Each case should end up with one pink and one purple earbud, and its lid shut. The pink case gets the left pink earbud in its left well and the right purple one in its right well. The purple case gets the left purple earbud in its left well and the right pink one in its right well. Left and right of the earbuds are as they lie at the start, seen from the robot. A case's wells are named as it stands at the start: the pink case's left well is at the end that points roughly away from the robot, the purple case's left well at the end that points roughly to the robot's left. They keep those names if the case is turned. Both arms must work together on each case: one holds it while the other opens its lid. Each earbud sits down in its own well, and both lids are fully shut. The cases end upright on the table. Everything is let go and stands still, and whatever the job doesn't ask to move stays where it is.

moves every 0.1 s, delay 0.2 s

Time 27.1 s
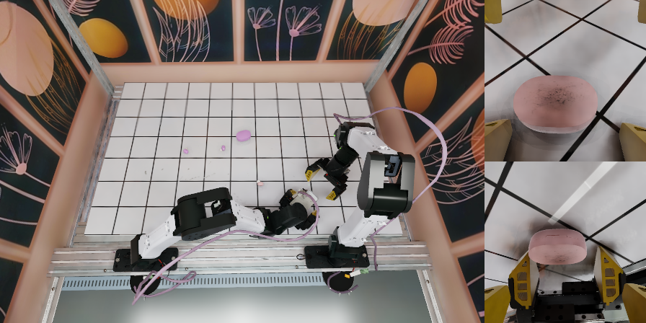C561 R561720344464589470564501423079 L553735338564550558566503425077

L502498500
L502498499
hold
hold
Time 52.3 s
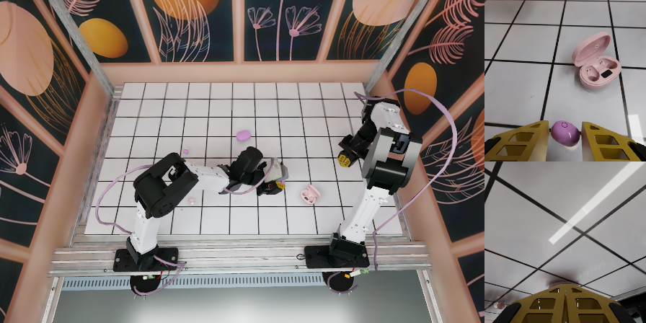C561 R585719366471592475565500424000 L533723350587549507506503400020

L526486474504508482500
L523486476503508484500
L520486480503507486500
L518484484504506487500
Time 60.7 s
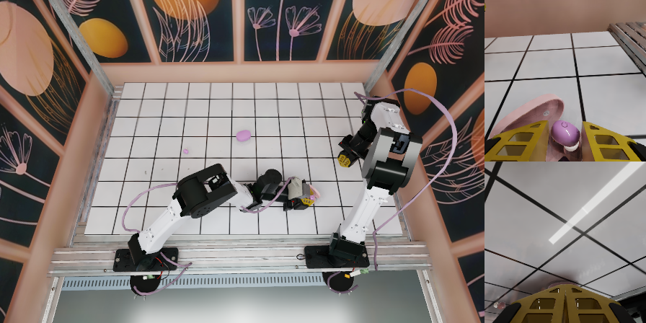C561 R585719366471592475565500424000 L558728338597523496495506400020

L499500500
L498500500
L498500500
L498500499
L498501499
L498501499
L498501499
L498501498
L498501498
L498501498
L498501499
L498501498
L498502498
L499501498
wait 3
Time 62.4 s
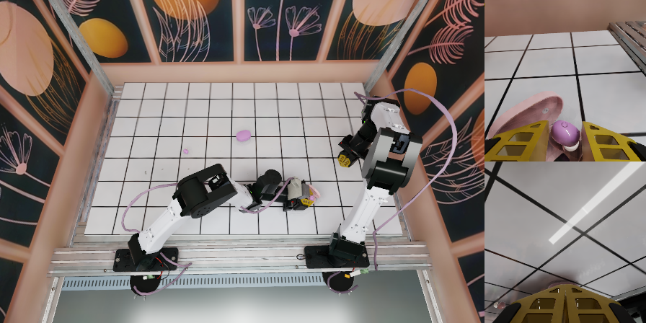C561 R585719366471592475565500424000 L557729338597523496495506400020

L500499500501500500514
L500499500501500500507
hold
hold
hold
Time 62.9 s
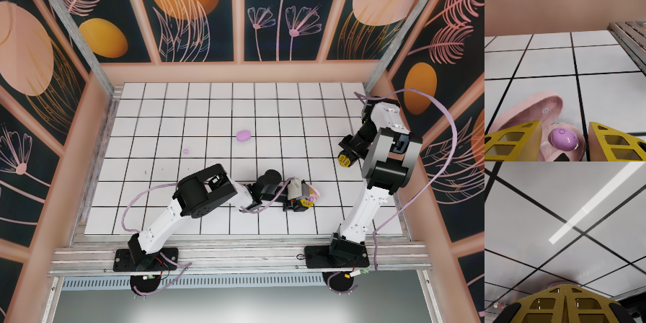C561 R585719366471592475565500424000 L557729338597523496495506400027

hold
hold
L497496500
L494493501
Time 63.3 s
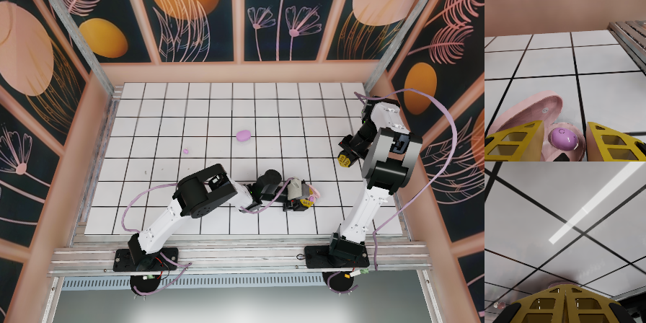C561 R585719366471592475565500424000 L557729338597523496495507400027

L490487501
L488479501
L484471502
L481465505
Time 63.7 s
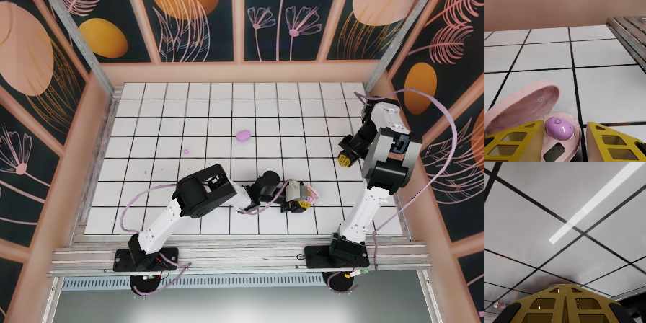C561 R585719366471592475565500424000 L554730336597525496494506400027

L476466507497494502500
L473470507493489507500
L470479506490484511510
L468488509487479514510
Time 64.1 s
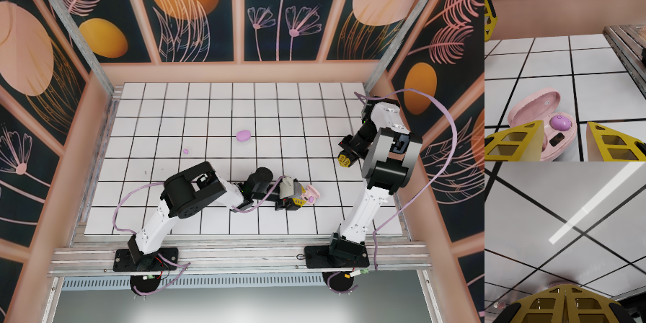C561 R585719366471592475565500424000 L547720336597525498496506400027

L465498511486477516506
L463504511484476518500
L461507511484475518500
L460507510484475518500
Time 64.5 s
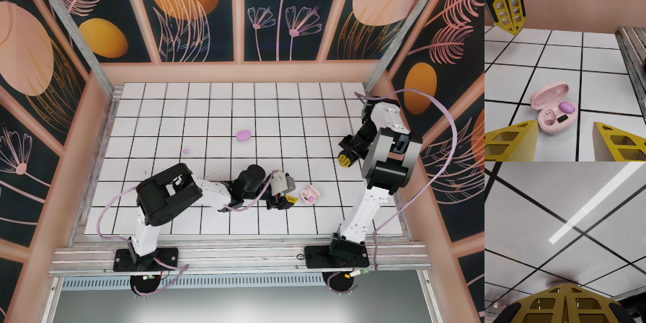C561 R585719366471592475565500424000 L538715338593535511513497401037

L458508509484475518500
L457509508485475518500
L456510507485475518500
L455512506484475519500
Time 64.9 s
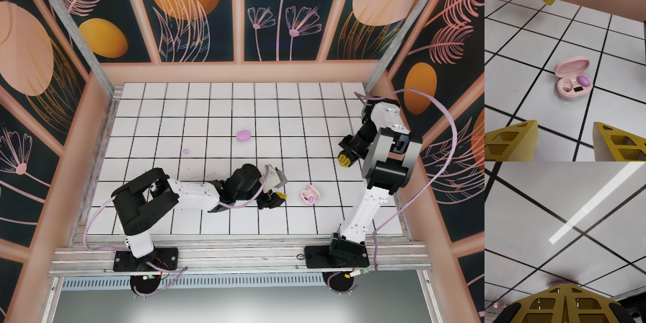C561 R585719366471592475565500424000 L528713340583550524534488407037

L454513505484475519500
L452512504485475519500
L452509505485475519500
L453505505486475518500
